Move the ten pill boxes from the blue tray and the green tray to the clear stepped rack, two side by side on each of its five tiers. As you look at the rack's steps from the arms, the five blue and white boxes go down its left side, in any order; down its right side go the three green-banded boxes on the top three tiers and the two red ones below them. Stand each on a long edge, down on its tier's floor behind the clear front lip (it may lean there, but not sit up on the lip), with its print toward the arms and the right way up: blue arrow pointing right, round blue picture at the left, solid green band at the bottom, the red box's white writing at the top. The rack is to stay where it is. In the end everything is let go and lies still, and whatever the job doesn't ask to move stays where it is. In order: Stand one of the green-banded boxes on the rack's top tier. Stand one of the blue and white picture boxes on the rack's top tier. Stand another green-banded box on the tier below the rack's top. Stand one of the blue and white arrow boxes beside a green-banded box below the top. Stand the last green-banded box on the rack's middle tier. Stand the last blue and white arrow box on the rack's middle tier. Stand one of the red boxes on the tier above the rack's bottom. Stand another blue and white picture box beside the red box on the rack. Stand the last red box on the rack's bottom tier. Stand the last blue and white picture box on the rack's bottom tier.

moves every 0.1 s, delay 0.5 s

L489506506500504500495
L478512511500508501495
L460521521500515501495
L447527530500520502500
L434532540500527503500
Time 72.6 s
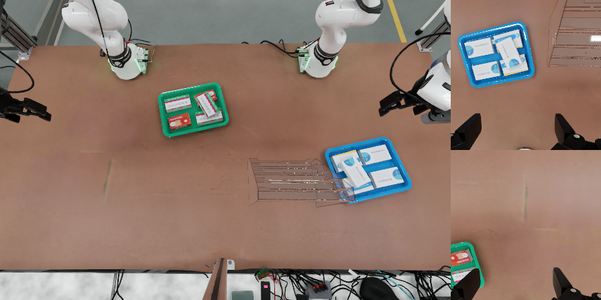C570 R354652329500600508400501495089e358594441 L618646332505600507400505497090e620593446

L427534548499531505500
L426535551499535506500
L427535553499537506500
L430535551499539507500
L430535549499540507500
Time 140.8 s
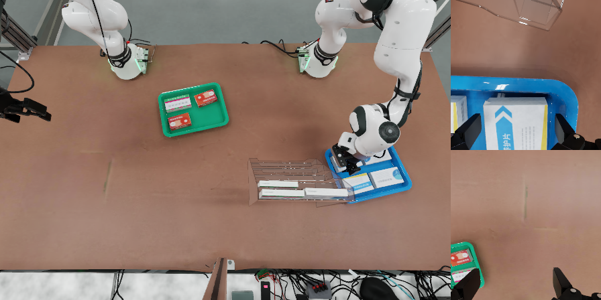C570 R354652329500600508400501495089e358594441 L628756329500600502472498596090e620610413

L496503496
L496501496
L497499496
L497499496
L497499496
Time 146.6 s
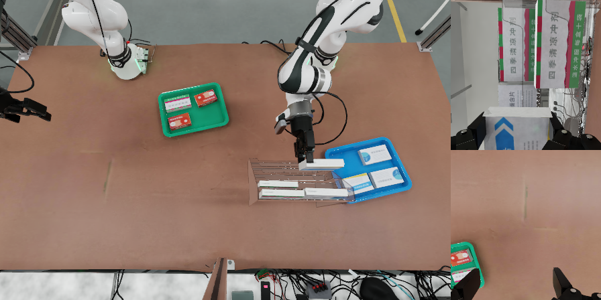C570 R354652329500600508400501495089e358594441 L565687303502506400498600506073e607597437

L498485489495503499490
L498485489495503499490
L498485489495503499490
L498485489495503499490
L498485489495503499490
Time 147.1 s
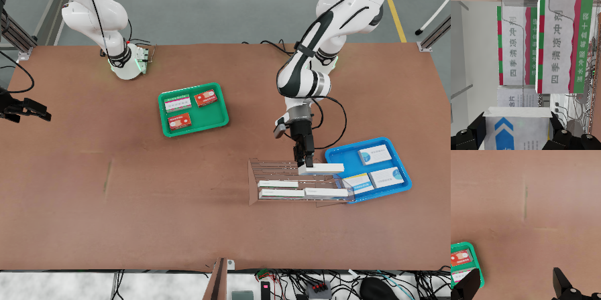C570 R354652329500600508400501495089e358594441 L564687299502505400498600505073e606599434

L499487490496503499490
L500491493497502500490
L500496497
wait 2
L498499500
L498499500
hold
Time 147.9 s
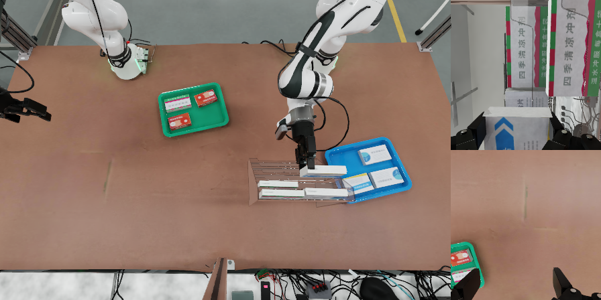C570 R354652329500600508400501495089e358594441 L564684297500502400499600502073e606599434

hold
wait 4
L502501494499499499490
L504503487
L506505482499498499490
L508507478
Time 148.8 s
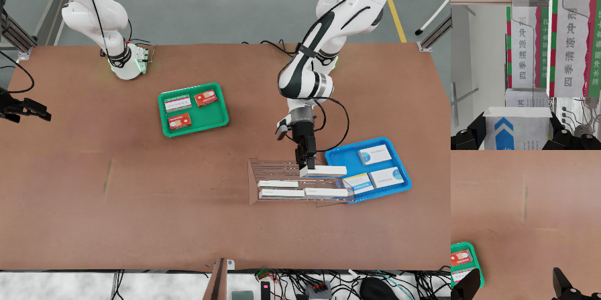C570 R354652329500600508400501495089e358594441 L564683296499501400499600501073e606599433

L507507480
L504506483
L500510490
L497513495
L492514498500500502490
L488513499500500504490
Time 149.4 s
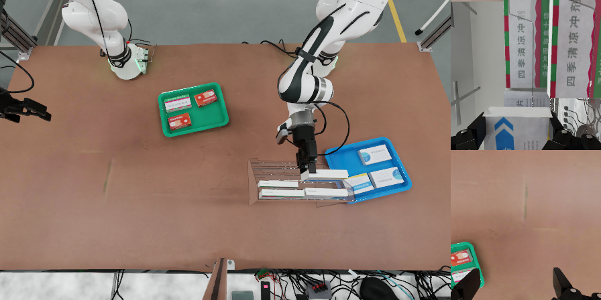C570 R354652329500600508400501495089e358594441 L565684292501499400499600499073e605600431

L487509500500500504490
L493505500500500509490
L500503500500499514490
L506501501501499518490
L509500501501499518490
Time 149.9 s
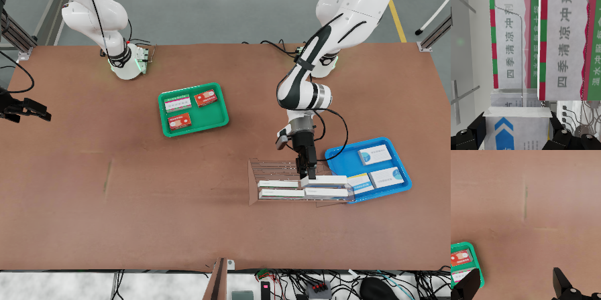C570 R354652329500600508400501495089e358594441 L565688289501500400499600500073e604603427

L511500501501499516490
L512500501501499515490
L511501502501500516490
L510501504501500515490
L507501505501500510490
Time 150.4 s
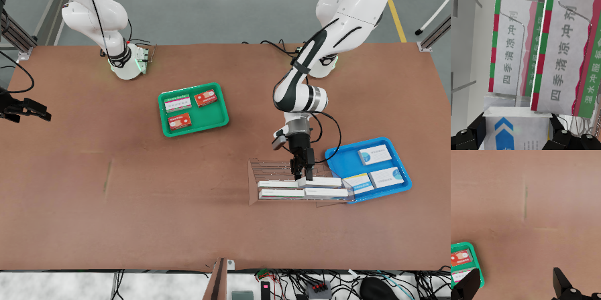C570 R354652329500600508400501495089e358594441 L563691289501499400484599499073e603604425

L505502506502500505490
L503501506
L503501506
L503501506
L503501506
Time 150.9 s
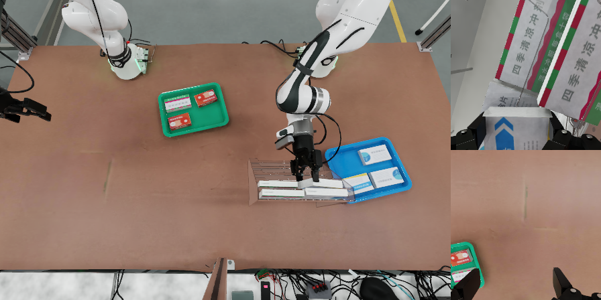C570 R354652329500600508400501495089e358594441 L566690288502499400464593498073e604604424

L503501506
L503501506
L503499505
L502497505
L502496504
L502496504
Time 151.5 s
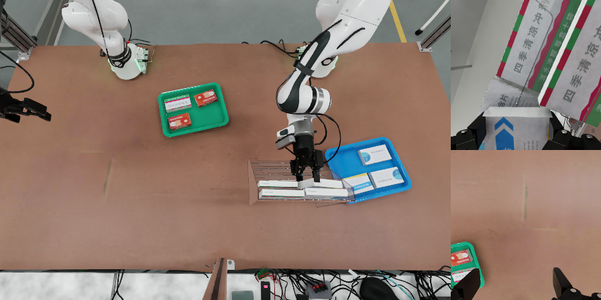C570 R354652329500600508400501495089e358594441 L567691288502499400461592499073e604604424

L502496504
L502496504
L502496504
L502496504
L501496504
L501496503
L500497502
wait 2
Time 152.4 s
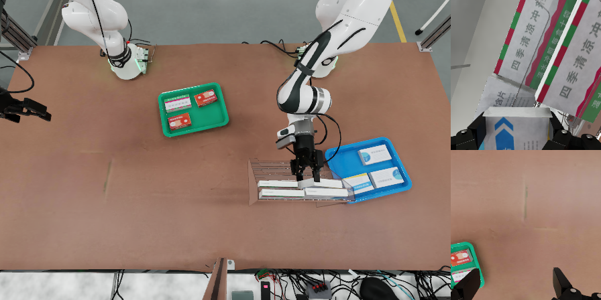C570 R354652329500600508400501495089e358594441 L567692288502501400461592500073e604604424

hold
hold
L499500499499500500515
L499500499499500500515
L500500499499500500515
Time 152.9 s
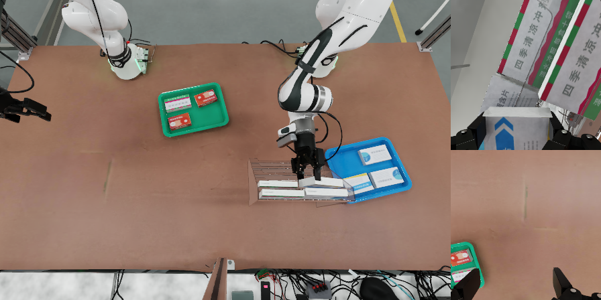C570 R354652329500600508400501495089e358594441 L568691289501501400461592500073e605603425

L500500499499500500512
hold
hold
hold
hold
hold
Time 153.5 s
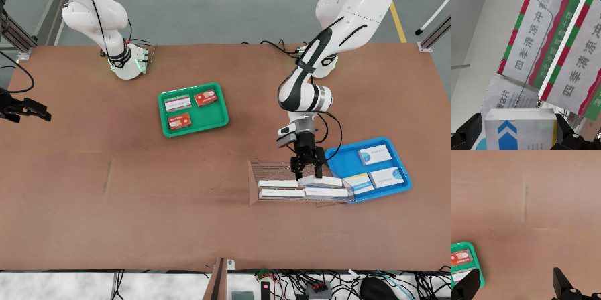C570 R354652329500600508400501495089e358594441 L568691289501501400461592500088e605603425

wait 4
L499501503
L499501507
L499501514
L499500520
L496498532
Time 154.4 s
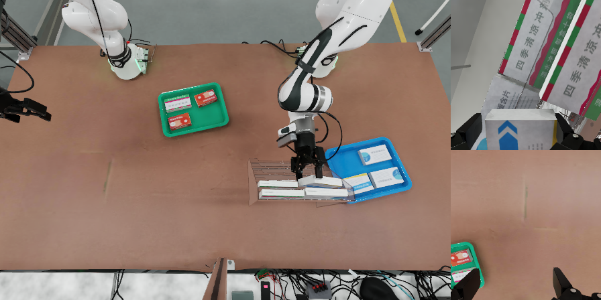C570 R354652329500600508400501495089e358594441 L568690289501500400461592500088e605603425

L494495543503500500500
L483493559508499500500
L474489572513498500500
L459490584520499498500
L448491591525500497500
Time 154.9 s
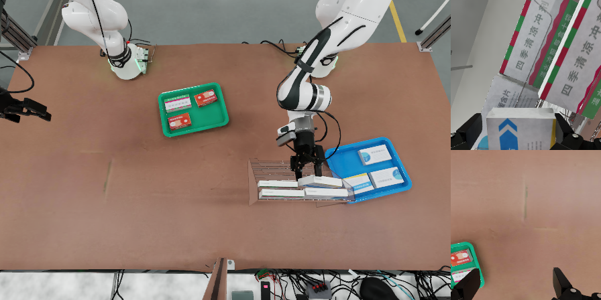C570 R354652329500600508400501495089e358594441 L567691292501499400461592499088e605603427

L442495591530502498500
L439499588532503499500
L436505583534505499500
L433510578535506499500
L430514574536507500500
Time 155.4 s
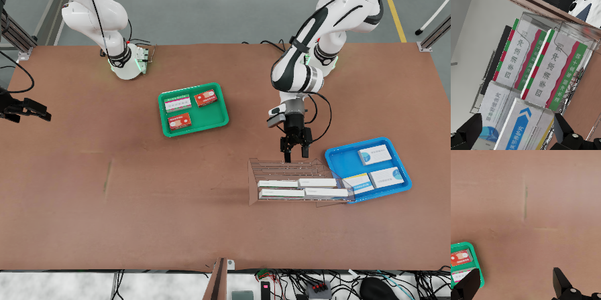C570 R354652329500600508400501495089e358594441 L557693312500513401461591512088e606597438

L425515570535507500500
L419516567534508500500
L414517566534508500500
L408523565533507499500
L405529563532506498500
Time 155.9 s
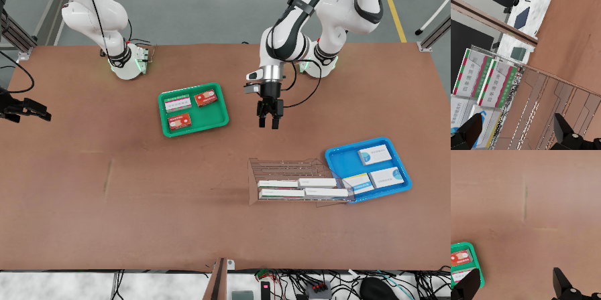C570 R354652329500600508400501495089e358594441 L533696344498552415463579549088e609593455

L402535562531504497500
L398539562530503497500
L397542560529502497500
L396543560528502497500
L401543556526502498500
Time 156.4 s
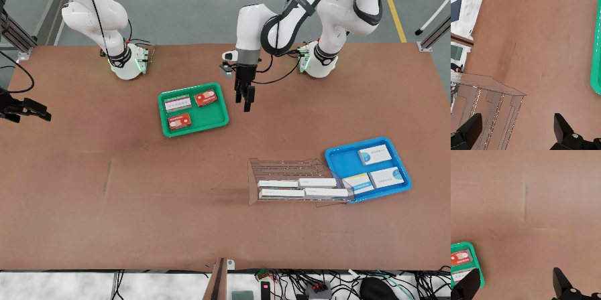C570 R354652329500600508400501495089e358594441 L509702370495582444468552579088e605594455

L406543552525502499500
L416540545522502500500
L424537540519502500500
L436532534516502501500
L444528531514502501500
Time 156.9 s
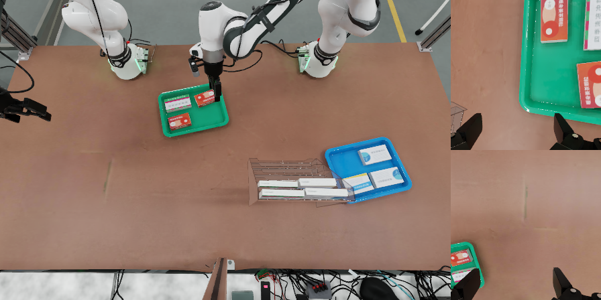C570 R354652329500600508400501495089e358594441 L480714392499596471471527592088e587603441

L454524527512502501500
L461520523511502501500
L469516519509502502500
L474514516508502502500
L479510513507502502500
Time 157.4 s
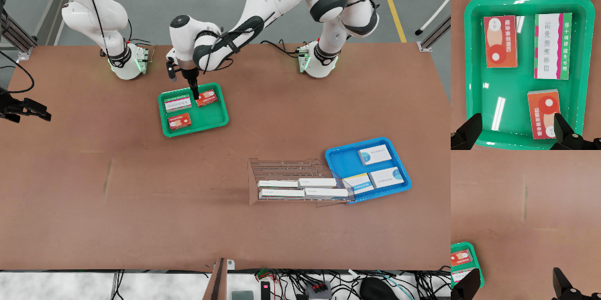C570 R354652329500600508400501495089e358594441 L457729406501599490472510595088e568621431

L482507512506502502500
L484503512506502502500
L486501512505502502500
L486500512505502502500
L486499512505502502500
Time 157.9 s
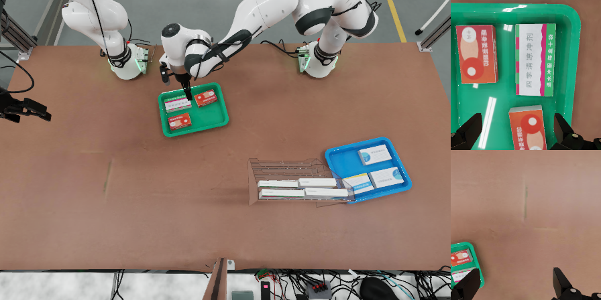C570 R354652329500600508400501495089e358594441 L449737410501600495472505596088e561631430

L486499512505502502500
L486499511505502502500
L487500511505502502500
L487500512505502502500
L487500512505502502500
L487500512505502502500
L487500512505502502500
L487500512505502502500
L488501509504502501500
L491502505503501501500
L495502502
L498502500
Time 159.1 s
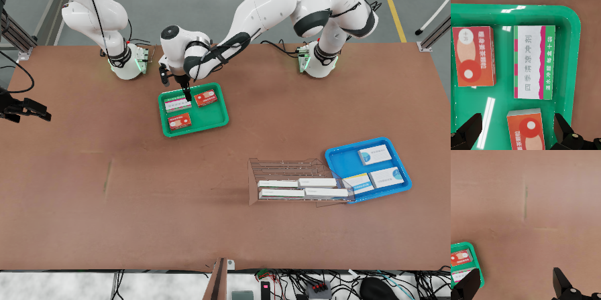C570 R354652329500600508400501495089e358594441 L448738410501600496472504596088e560633429

hold
hold
hold
hold
hold
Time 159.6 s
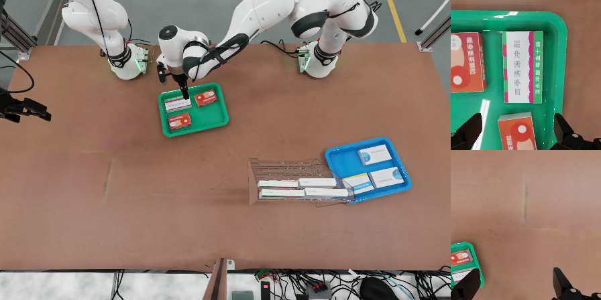C570 R354652329500600508400501495089e358594441 L445738413499600500473500596088e558634430

hold
hold
hold
hold
hold
hold
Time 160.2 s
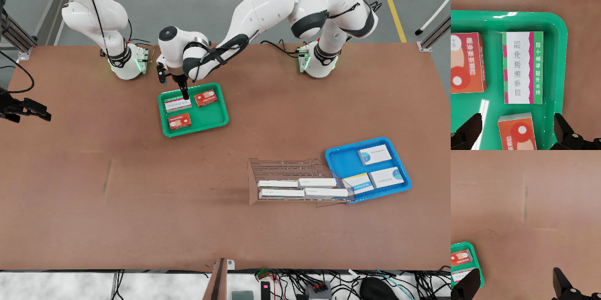C570 R354652329500600508400501495089e358594441 L444738413499600501473499596088e558634430

hold
L500513501
L500527502
L499536502
L497541503499500500500
L496530501
L495525500
L494520498
L495513496497500502500
L495513495497500502500
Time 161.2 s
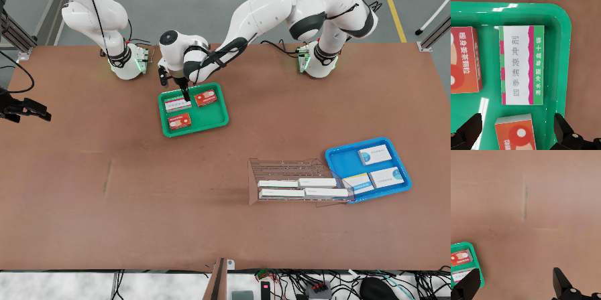C570 R354652329500600508400501495089e358594441 L445744413501600501473499596088e557637430

L495513495497500502500
L495512495497500502500
L495511495497500502500
L495511496497500502500
L496510495497500502500
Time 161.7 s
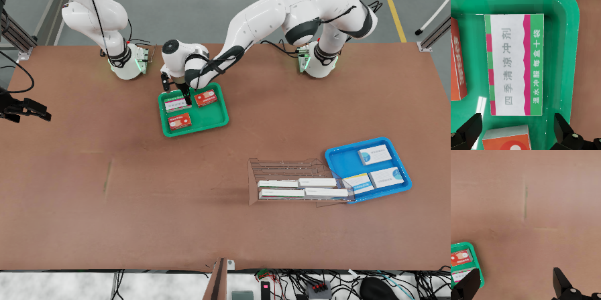C570 R354652329500600508400501495089e358594441 L446754415502600503473498596088e554642430

L496510495497500502500
L496510495496500502500
L495508495496501502500
L495505496496501502500
L495503496496501502500
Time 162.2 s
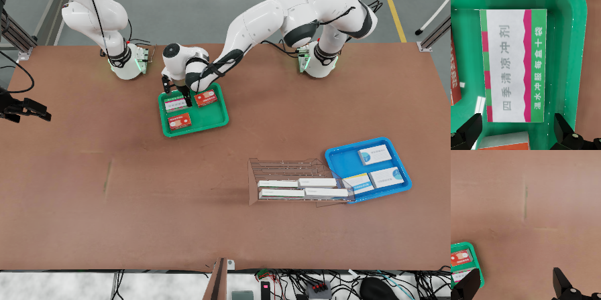C570 R354652329500600508400501495089e358594441 L445758415502600503473497596088e554644429

L495502496496501502500
L496502496496501502500
L496502496496501502500
L496502496497501502500
L496502496497501502500
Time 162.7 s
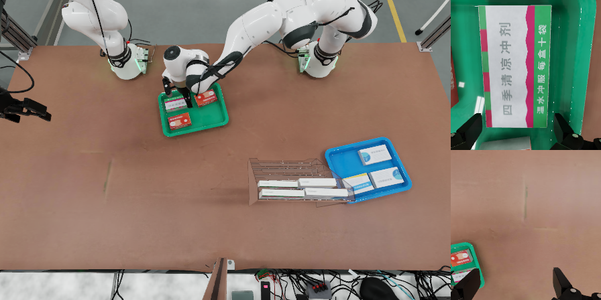C570 R354652329500600508400501495089e358594441 L446761415502600503473497596088e553646429

L496502496497501502500
L496502496497501502500
L496502496497501502500
L497501496497500502500
L498500498
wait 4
L502499501
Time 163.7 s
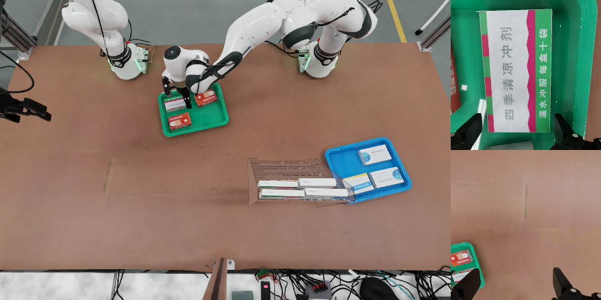C570 R354652329500600508400501495089e358594441 L444761414501600501474499597088e553646429

L502500501
L502500500
L503500500
L503500500
L503500500500500500460
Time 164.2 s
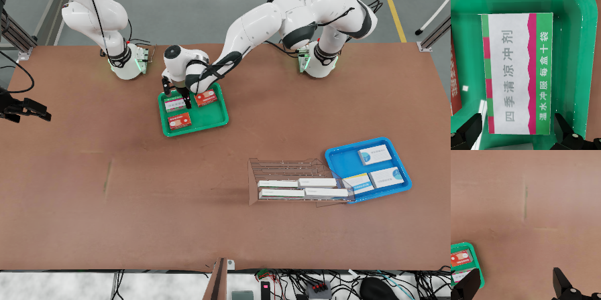C570 R354652329500600508400501495089e358594441 L444761414500600500473500596088e553646429

L503500500500500500460
L503500500500500500460
L503500500500500500460
L505503500500500499460
L504502499500500499460
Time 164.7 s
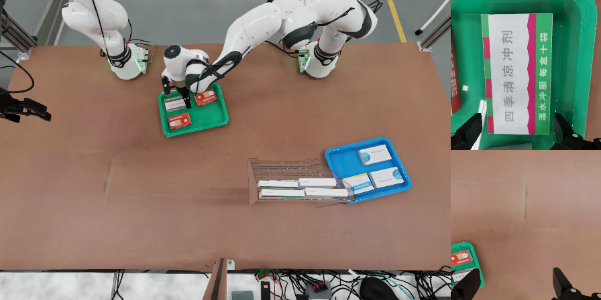C570 R354652329500600508400501495089e358594441 L444761414500600500473500596088e553646429

L504502499500500499460
L504502499
L504502499
L504502500
L504502499
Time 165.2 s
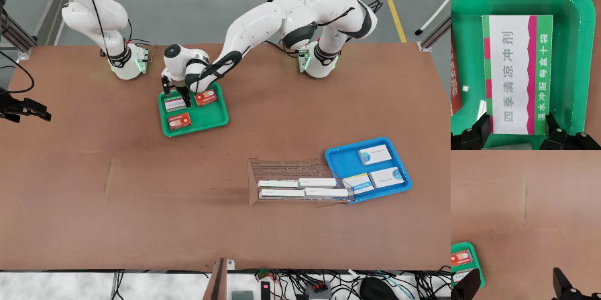C570 R354652329500600508400501495089e358594441 L443761414500600500473500596066e553646429

L504502500
L504502500
L504498499
L504493499
L507482497
L510471495
L521454486497502499490
L532440479493504499490
L552429467486507498490
L568424458481510497490
L581427451476511496490
L588433447474512495490
L592441445471512494490
L592446445470511493490
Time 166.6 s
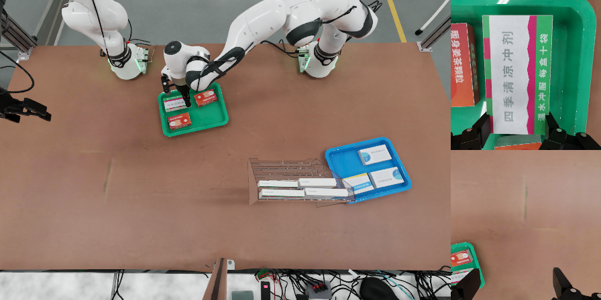C570 R354652329500600508400501495089e358594441 L446752409499600496473503596066e557639429

L590451446469511492490
L588453447469511492490
L586455446469511492490
L584456446469510492490
L584458445468510492490
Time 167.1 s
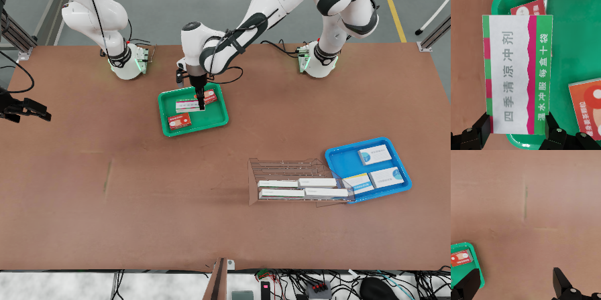C570 R354652329500600508400501495089e358594441 L470730389502594465488535593066e573615434

L583459445468509492490
L583460443468508492490
L583459441468507491490
L582459439469505491490
L580460438469504492490
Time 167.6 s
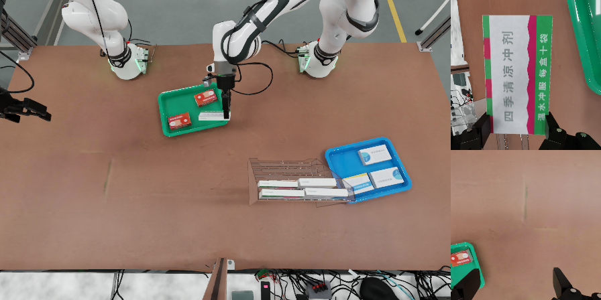C570 R354652329500600508400501495089e358594441 L500717366504570429508570571066e588601442

L574463440472502493490
L569466442474501494490
L558471447479500495490
L550475449481499495490
L539482454485499496490
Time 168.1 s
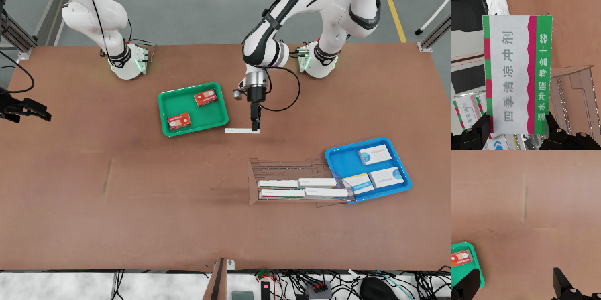C570 R354652329500600508400501495089e358594441 L529707343500536407525590535066e598597445

L531487457487498497490
L522492461492498498490
L515492463494498499490
L509492466496498500490
L507492470496498501490
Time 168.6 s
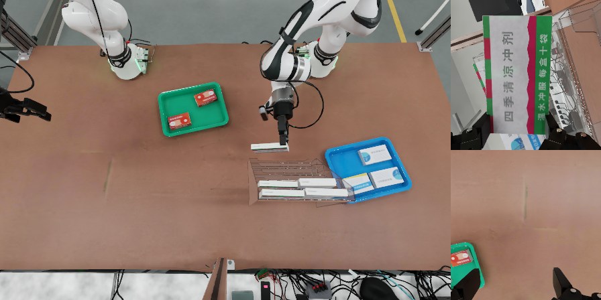C570 R354652329500600508400501495089e358594441 L552699323498508400533594507066e602597441

L504493475497498501490
L503493479
L502493483
L503492485
L503492487
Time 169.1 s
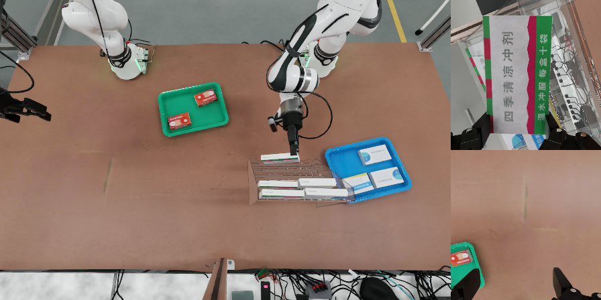C570 R354652329500600508400501495089e358594441 L560698313498502400536593501066e601599435

L503491487
L503491487
L503491487
L504492488
L504492488
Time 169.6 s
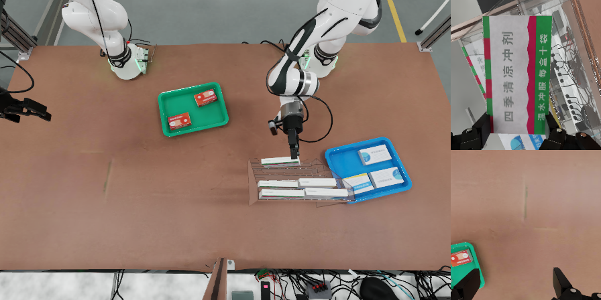C570 R354652329500600508400501495089e358594441 L560699311499501400535594500066e600601433

L503493489
L502495491
L502496492
L502496492
L502496492
L502496493
L501497495
L500499498
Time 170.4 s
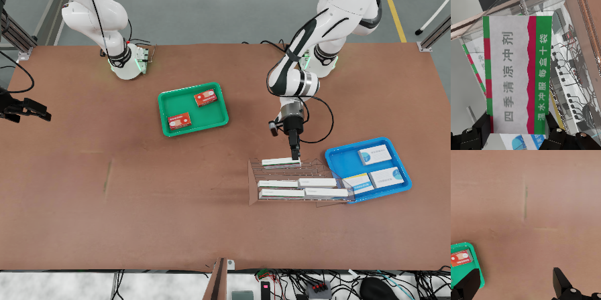C570 R354652329500600508400501495089e358594441 L561698309499500400535594500066e600601433

hold
hold
hold
hold
L498501494
L497502487
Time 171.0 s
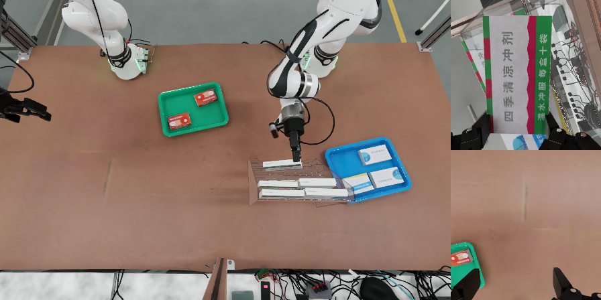C570 R354652329500600508400501495089e358594441 L561697307500499400535594499066e600601432

L497504482
L498505480
L499507482
L499507486
L495510491
L492514495
L489516498
L488516500
L488514501
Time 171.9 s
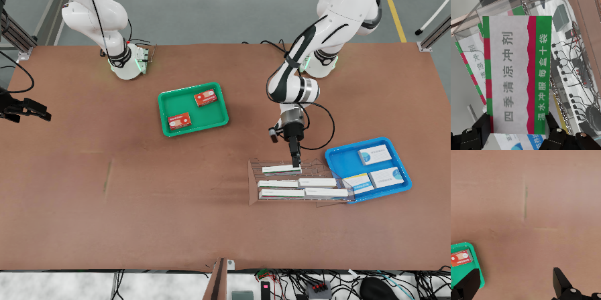C570 R354652329500600508400501495089e358594441 L561698302500499400535594499066e599603429

L490508501
L492505502
L493504502
L493504503
L492505503
